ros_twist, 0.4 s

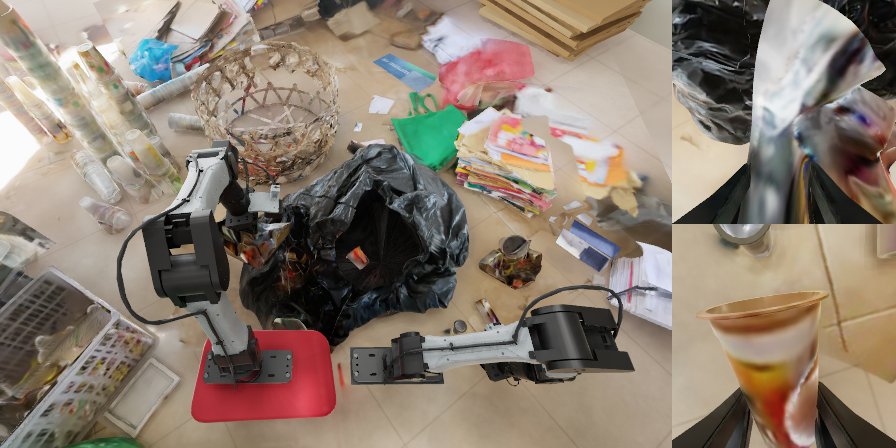R 31 -457 85, 22 11 -97, 23 -97 -6, 40. L 331 178 340, 1 -17 -99, -100 -9 1, 36. Camera -110 -32 1089, 51 0 -86, -1 -100 0

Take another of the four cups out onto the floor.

right_twist: {linear: {x: -0.001, y: 0.001, z: -0.062}, angular: {x: 0.00, y: -0.02, z: -0.01}}
right_gripper: {position: 0.036}
left_twist: {linear: {x: 0.000, y: 0.000, z: 0.000}, angular: {x: 0.00, y: 0.00, z: 0.00}}
left_gripper: {position: 0.029}
